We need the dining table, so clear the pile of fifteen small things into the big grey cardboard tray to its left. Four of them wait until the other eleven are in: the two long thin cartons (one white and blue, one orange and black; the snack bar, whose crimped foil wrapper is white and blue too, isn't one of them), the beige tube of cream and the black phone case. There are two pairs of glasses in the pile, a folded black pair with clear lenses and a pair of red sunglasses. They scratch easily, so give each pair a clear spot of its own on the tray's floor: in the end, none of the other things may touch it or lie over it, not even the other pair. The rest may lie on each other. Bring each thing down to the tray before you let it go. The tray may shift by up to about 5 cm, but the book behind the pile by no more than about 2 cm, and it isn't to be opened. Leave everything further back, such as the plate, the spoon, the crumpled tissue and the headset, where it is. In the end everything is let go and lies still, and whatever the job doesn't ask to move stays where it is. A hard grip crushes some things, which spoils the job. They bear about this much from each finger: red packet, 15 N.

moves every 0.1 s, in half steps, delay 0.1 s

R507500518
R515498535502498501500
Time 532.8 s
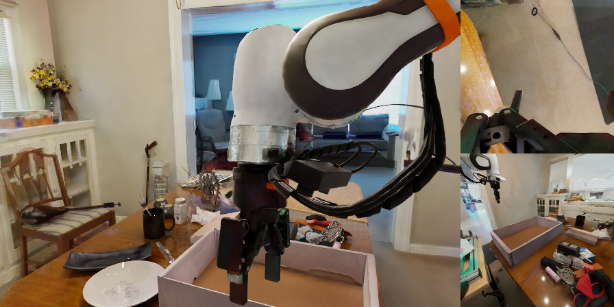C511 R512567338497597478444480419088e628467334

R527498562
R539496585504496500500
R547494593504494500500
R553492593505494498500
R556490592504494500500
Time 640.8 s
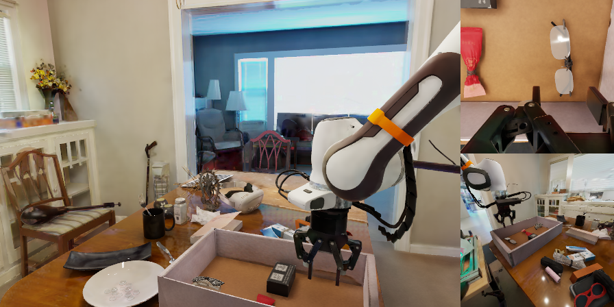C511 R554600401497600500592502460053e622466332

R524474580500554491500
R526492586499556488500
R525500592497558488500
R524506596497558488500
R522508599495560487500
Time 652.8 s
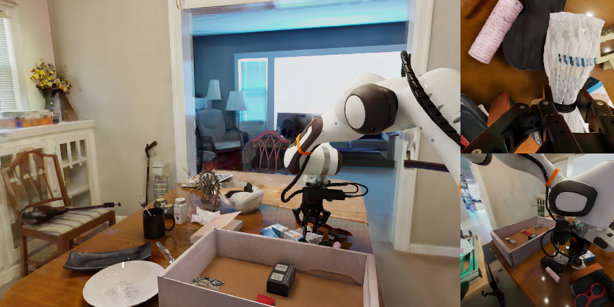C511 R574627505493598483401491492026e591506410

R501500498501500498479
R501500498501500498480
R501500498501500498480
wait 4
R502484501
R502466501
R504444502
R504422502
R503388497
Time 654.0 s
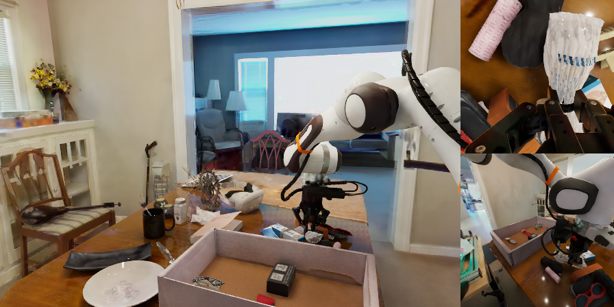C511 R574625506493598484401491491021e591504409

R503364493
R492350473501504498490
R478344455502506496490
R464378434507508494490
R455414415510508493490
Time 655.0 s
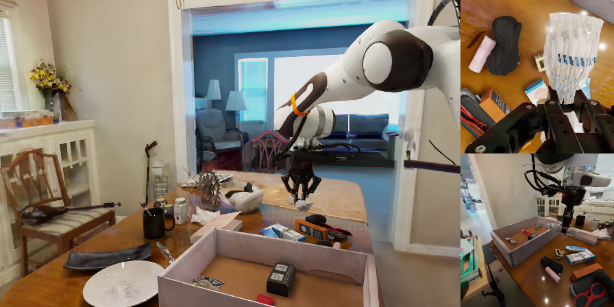C511 R561592493497599489400496494021e591484390

R476478435513508495490
R484480447512506497490
R489482456510506498490
R494484464509506500490
R496486470509506500490
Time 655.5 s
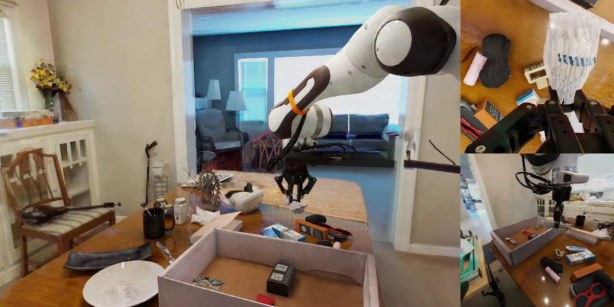C511 R555590485500600494400499497021e591478382

R496488474509506500490
R497488477509506500490
R497488477509504500490
R496488479509504500490
R496490479507504499490
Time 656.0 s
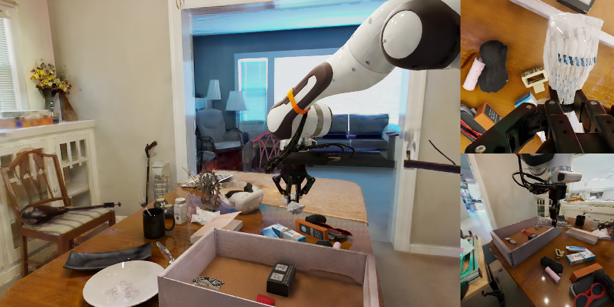C511 R553589481501600496400500498021e592476379

R499490482506504501490
R503492488506504501490
R505494493506504501490
R507494494506502501490
R506494496506502501490
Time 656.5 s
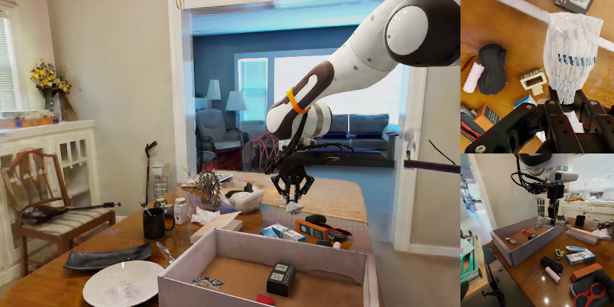C511 R552588479501600497400501499021e592475377

R504494495
R505494493
R502494495
R502496496
hold
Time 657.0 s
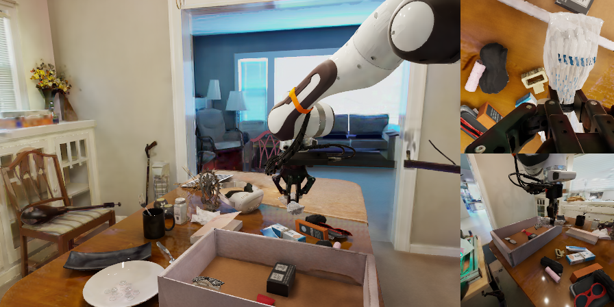C511 R553587479501600500400501500021e593474376

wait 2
R498502504
R498502504
R498502504
R498502504
R498502504
R498502504
R498502504
R500502504
R500502504
R500502504
R500502504
R498502504
R498500504
R498500504
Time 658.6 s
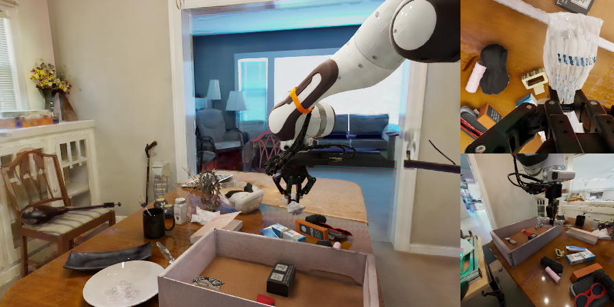C511 R553587478501600500400501500021e593474375

R498498504
hold
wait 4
R488502482499504502490
R475502467499506502490
R457504444499510502490
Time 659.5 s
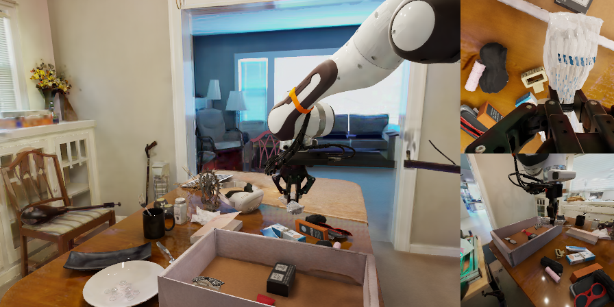C511 R552587479501600500400501501021e593474375

R442504422500512500490
R440504413500514500490
R441500404499514502490
R445498402501514503490
R447496402501516503490
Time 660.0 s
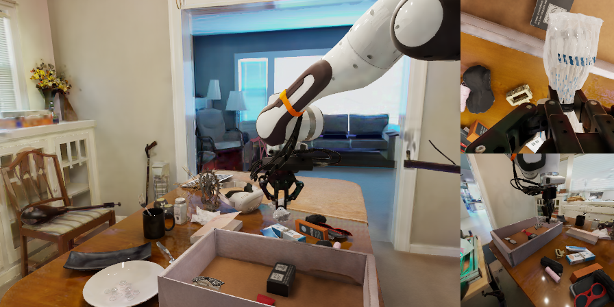C511 R540589467502600499400502509021e591473372

R465494421501512503490
R464494419501512503490
R462496418501512503490
R454498410501514503490
R464496423501512503490
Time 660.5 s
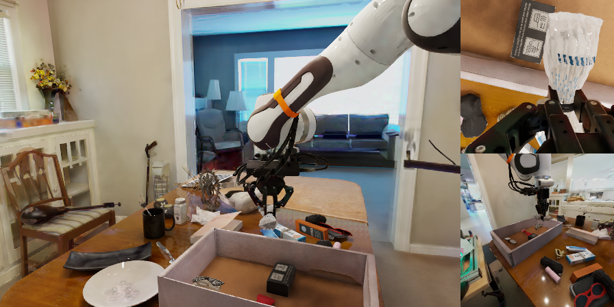C511 R531590457502600499401502517021e591472368

R463496420503512503490
R462496418503512503490
R456498411501514503490
R467498422501510503490
R464498423501512503490
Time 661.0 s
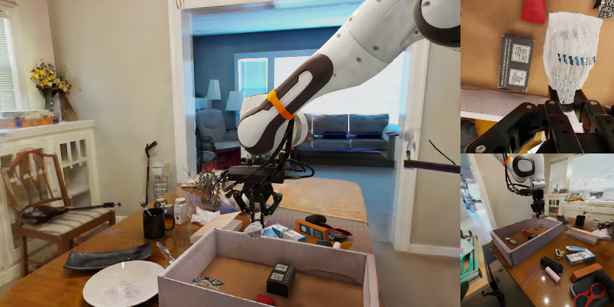C511 R521590445501600499403502524021e590471364

R463498420501512503490
R457498413502514501490
R467496426502512501490
R469510427501512503490
R470526430501512503490
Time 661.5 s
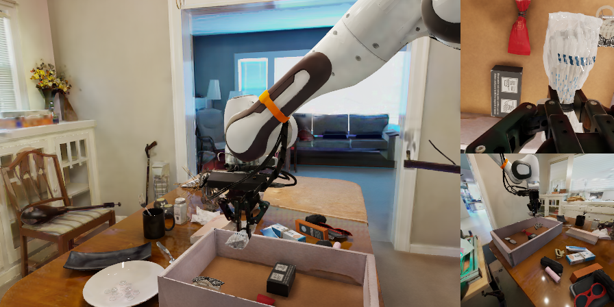C511 R511591433502600499405502531020e589471362

R467540426501514503490
R473562442501510503490
R477582462502506501490
R487598481
R495582491
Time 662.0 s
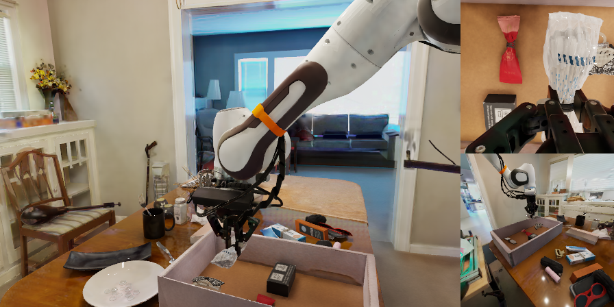C511 R505599424500600500407501537020e585472362

R499584493
R501584492
R501582492
R502568490
R503560488
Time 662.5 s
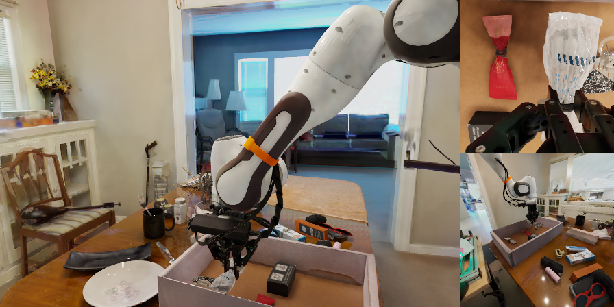C511 R504615424501600500407501537020e577477367

R503550488
R502544490
R502536490
R504530486
R506524485
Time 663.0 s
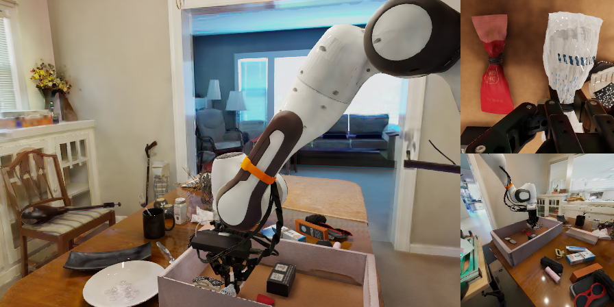C511 R505625424501600500407501537020e572481370

R507520484
R510518482
R510514482
R510514482
R507512484
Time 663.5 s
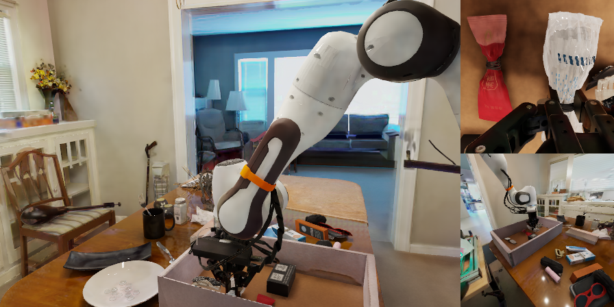C511 R505628424501600500407501537020e571482371

R507510484
R507510484
R507510484497502501516
R507510484497502501516
R507510484497502501516
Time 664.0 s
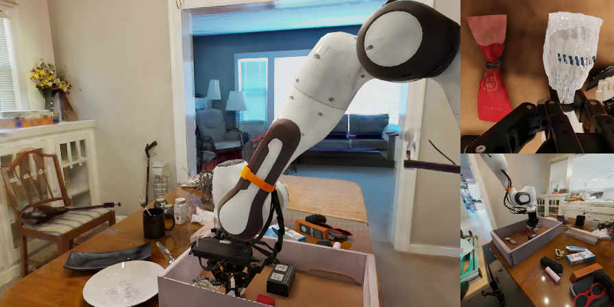C511 R505628424501600500407501537024e571482371

R506508485499502502508
R503502488
R501496494
R501492498
R500490500
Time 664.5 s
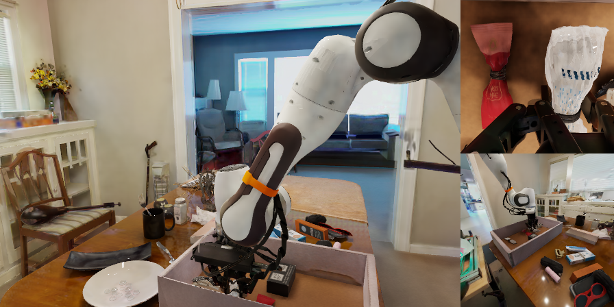C511 R506631422501600500407501537036e570483371

R500490500
R500490500
R502492501
R503494499
R505498498
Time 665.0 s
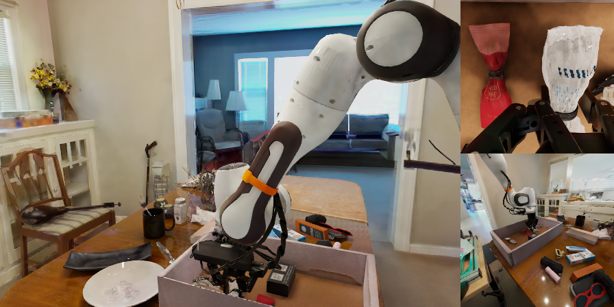C511 R505630422500600500407500538036e571482371

R505500498
hold
hold
hold
hold
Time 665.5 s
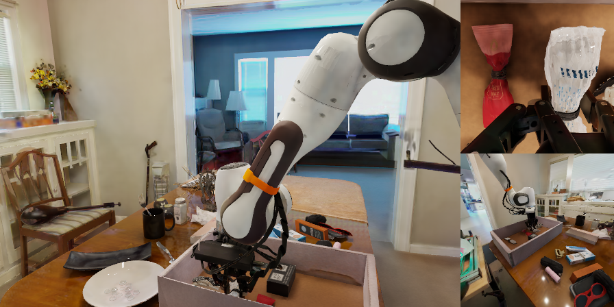C511 R506629422500600500407500538036e572481370

R501478503
R501454503
R504422502
R507396499
R513370499
R520352500
R539356521499492497536
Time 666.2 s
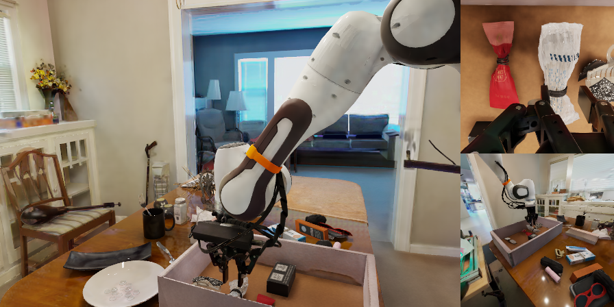C511 R505612422500600500408500538036e580476366

R556364542499486497536
R568410565499480497533
R573450578499476497524
R569484581499474497515
R547504558497480497506
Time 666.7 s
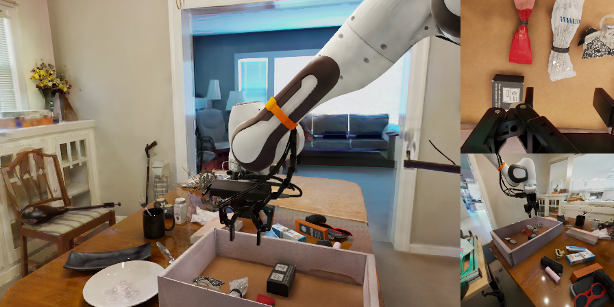C511 R514594431499600500404499529069e591470360

R543508556497480497500
R542510560499478497500
R548510574499474497500
R537510564499482497500
R537510571499480497500
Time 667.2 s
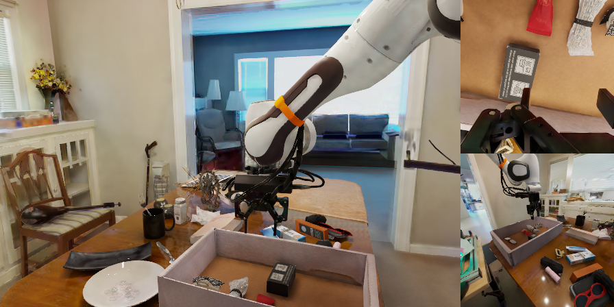C511 R526594442500600500401500515073e593470362

R535510579499478497500
R539510589499476497500
R528510576499482497500
R533510580499480497500
R535510581499478497500
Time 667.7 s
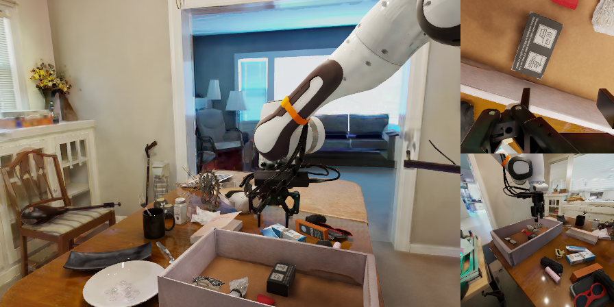C511 R534594452499600500400499504073e594470365

R541510590499476497500
R532510575499482497500
R535510579497480497500
R536510581498478495500
R543510591498474495500
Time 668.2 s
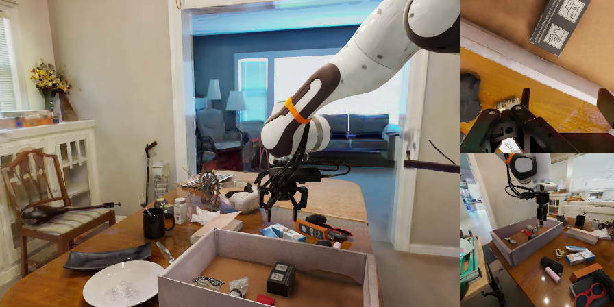C511 R542594463499600500400499492073e593472370

R534510576498480495500
R537516580497480497500
R538520582497478497500
R545524592499474497500
R534522576500480496500
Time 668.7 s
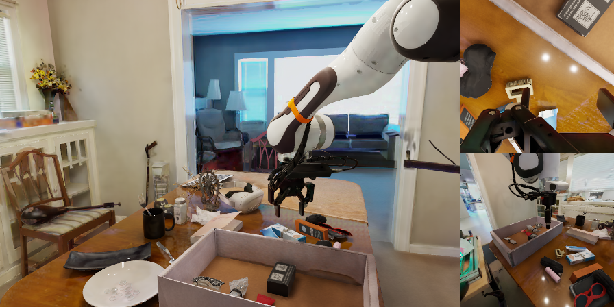C511 R550595474499600500402499479073e592474375

R532534571498484495500
R523542562497486497500
R520546559497486497500
R521544557499488497500
R516540553500490496500
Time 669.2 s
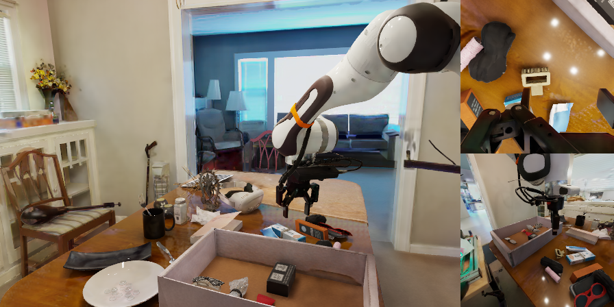C511 R557600483499600500405499469073e591478381

R509530545502492496500
R502528540501494498500
R501526538501494498500
R501528538
R501528538
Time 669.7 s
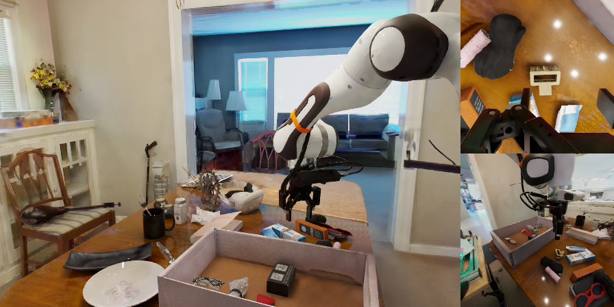C511 R560603486500600499406499466073e590481385

R502530536503496499500
R502530536503494499500
R500526535503496499500
R496522533
R493516532
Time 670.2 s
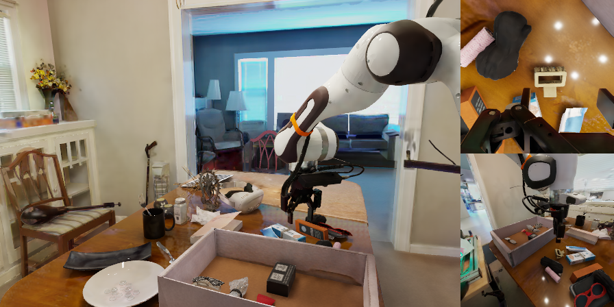C511 R561606487500600498406499465073e590482388

R492514529
R492514527
R494514524
R496512518
R498506510
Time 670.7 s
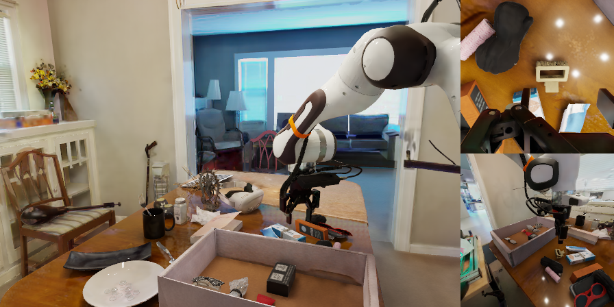C511 R561607490500600499407500464073e589484389

R500502504
hold
R501494498
R502494496
R500496496
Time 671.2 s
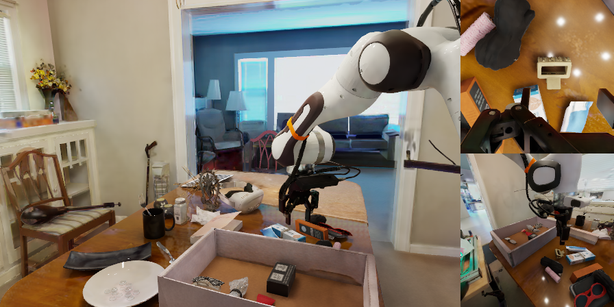C511 R560608492501600499407500464073e588485390

R501496494
R501496494
R501496494
R501496494
R501496494
R501496494
R501498494
R502498495
R503500493
R503500493
R502502495
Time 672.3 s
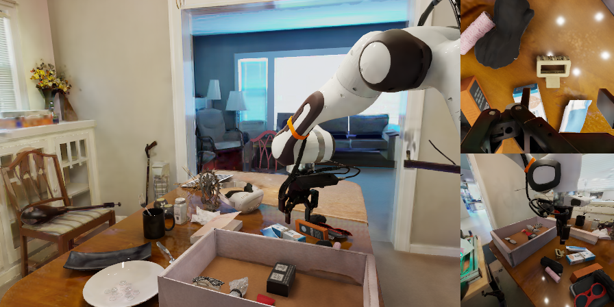C511 R560608491500600500407500464073e588485390

R502500496
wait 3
R498518505
R496536514
R495566515
R496590518
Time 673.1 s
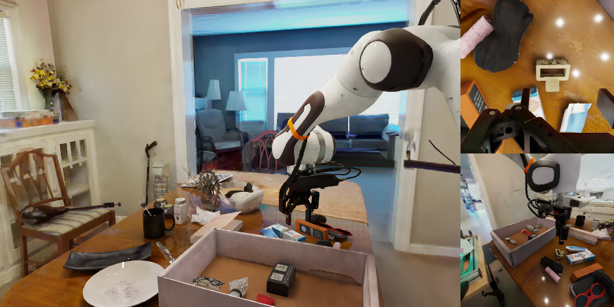C511 R560609490500600499407500464073e588485390

R497582523
R497582523
R496574524
R493556525
R493552525
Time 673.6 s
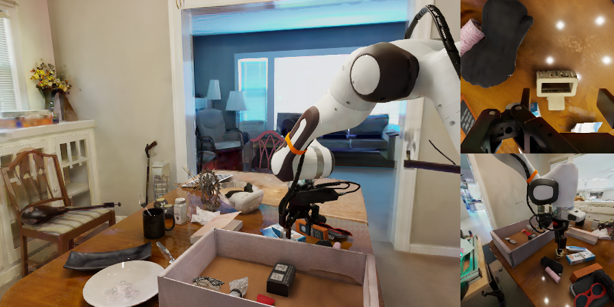C511 R561621490501600497407500464073e586490395

R493548525
R492546527
R492538527
R492536527
R492534527
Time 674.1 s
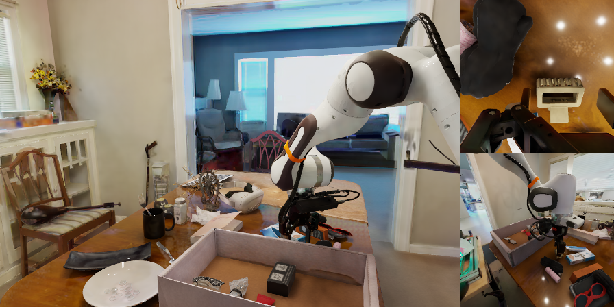C511 R561627489501600497407500464073e585492397

R492534527
R495532522
R496530518
R497528516
R497524516
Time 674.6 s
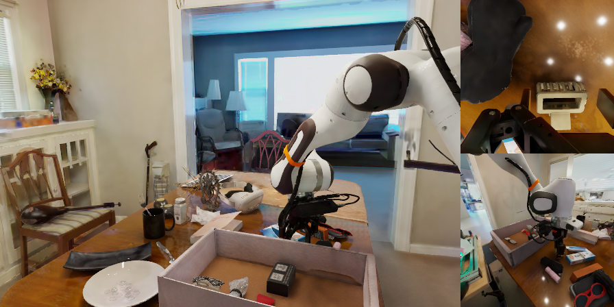C511 R561630489501600498407500464073e584494398

R497520516
R497518516
R497516516
R498514514
R497512512
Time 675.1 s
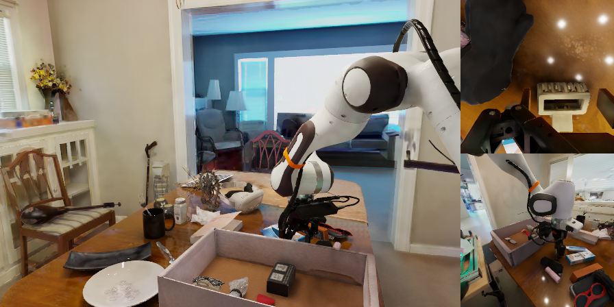C511 R561632490500600499407500464072e584495399

R497506512
R496500509
R497498507
R499496502
R501498498
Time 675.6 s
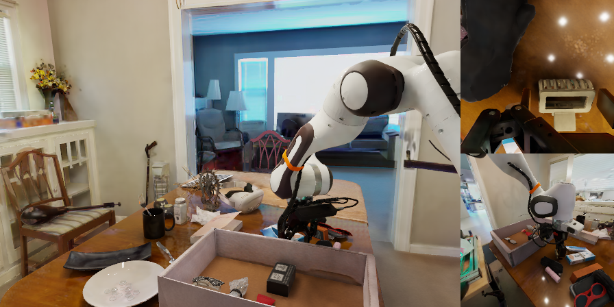C511 R560633492500600500407500464072e584496400

hold
R502500496
R500500496
R500500496
R500500496
R502500496
R502500496
R502500496
R502498496
R502498496
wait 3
R500498500500500500460
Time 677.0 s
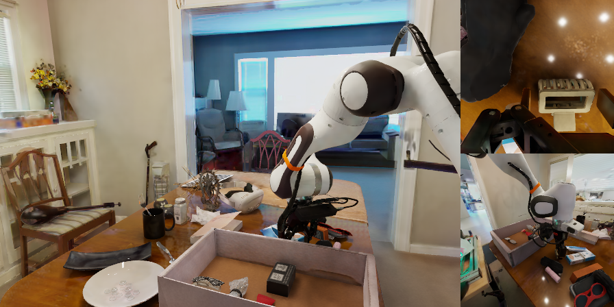C511 R560633491500600499407500464072e584496400

R500498500500500500460
R500498500500500500460
R500498500500500500460
R500498500501500498460
R500498500501500498460
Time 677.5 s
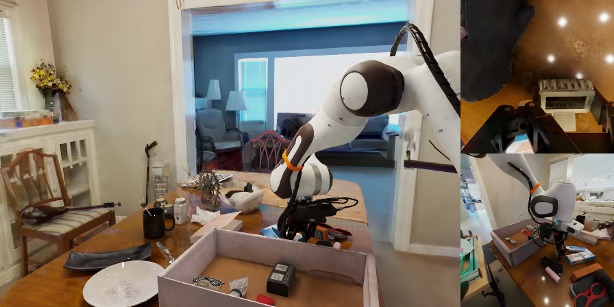C511 R560633491500600499407500464053e584496400

R500498500501500498460
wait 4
R500482500
R502464501
R503442499
R505424498
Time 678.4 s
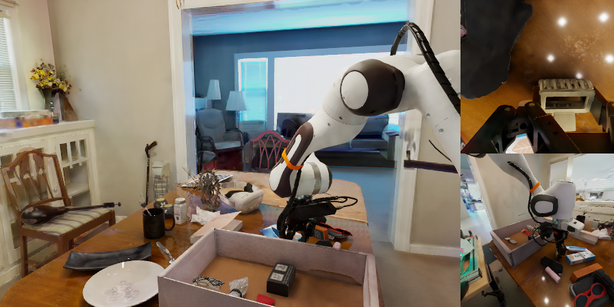C511 R560631491500600499407500463053e584495399

R504394495
R504370491
R496352485
R488340477
R477364472501488498490
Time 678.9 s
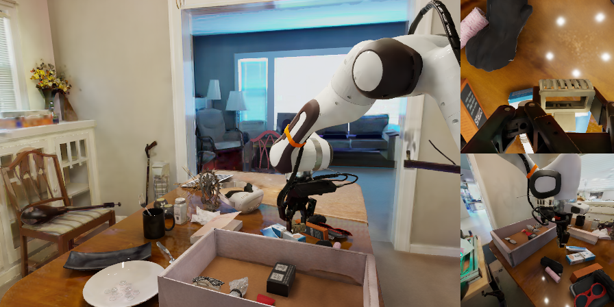C511 R559611492500600499407500463053e587487392

R469392471501474498490
R463428471501460498490
R458452471501450498490
R458470475501452498490
R463478479500458500490
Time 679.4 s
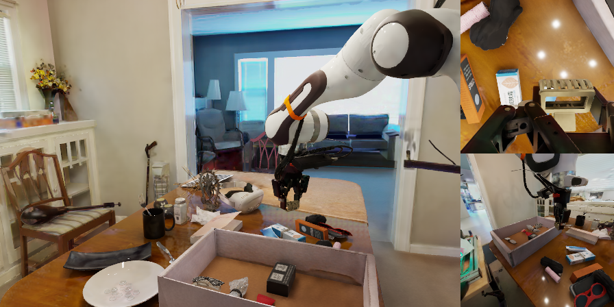C511 R552592487500600500416500446053e590479383

R470482483500464500490
R477484488501470498490
R485488494501478498490
R487488494501482498490
R488488497501484498490
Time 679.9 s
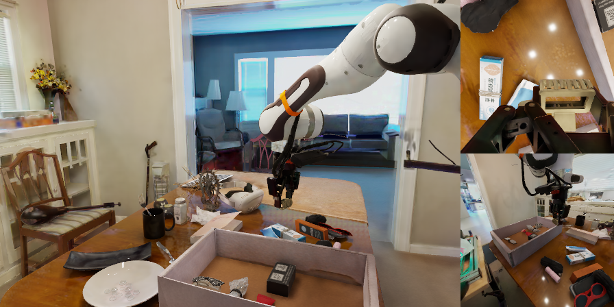C511 R546589484500600500427500432053e590478381

R486488496501484498490
R484488497501482498490
R484488497500484500490
R489492500502488501490
R495494502502492501490
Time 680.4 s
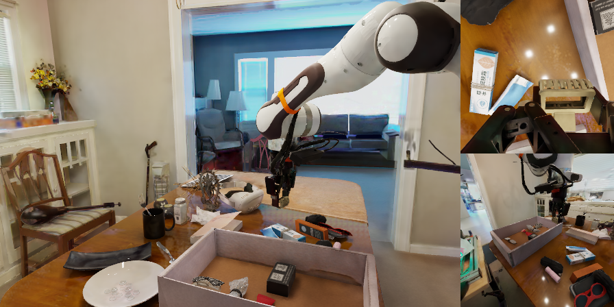C511 R543588483501600499433500426053e589478381

R499496502
hold
hold
hold
hold
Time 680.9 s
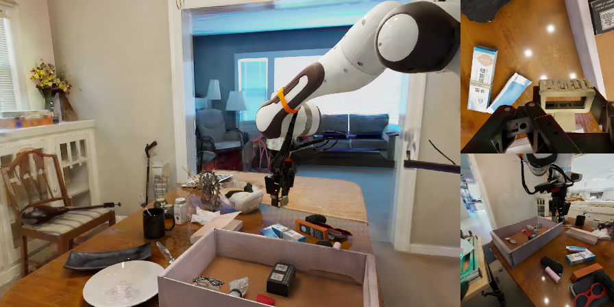C511 R543587483500600499434500425053e589478380

hold
hold
hold
hold
hold
